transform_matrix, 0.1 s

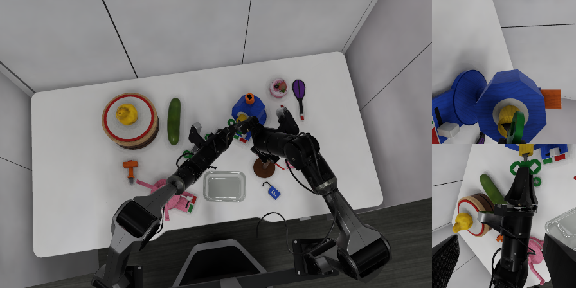R 341 -121 301, 44 43 -78, -65 -45 -61, 77. L 420 -101 132, 63 -70 -33, 20 -27 94, 8. Camera 65 2 1257, 27 -3 -96, -13 -99 0
right matrix: 0.617 -0.649 0.445 0.341 -0.783 -0.448 0.432 -0.121 -0.082 -0.615 -0.784 0.301; gripper: 0.077
left matrix: 0.750 0.202 0.630 0.420 0.661 -0.267 -0.701 -0.101 0.027 0.942 -0.334 0.132; gripper: 0.008

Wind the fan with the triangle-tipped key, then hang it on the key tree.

right gripper: 0.079
left matrix: 0.772 -0.030 0.635 0.418 0.554 -0.459 -0.695 -0.101 0.312 0.888 -0.338 0.131; gripper: 0.000
